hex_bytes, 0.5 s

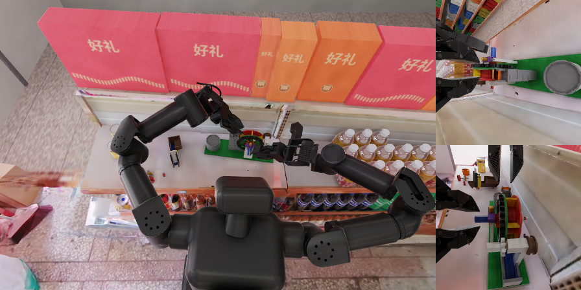R 173 964 555, -64 68 36, 70 71 -11, 29. L 105 903 638, 67 73 -10, 15 0 99, 28. Camera 1088, 1 85 53, 100 -1 0

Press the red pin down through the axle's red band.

800800800800800800B527F07EA7B3800800800BD6
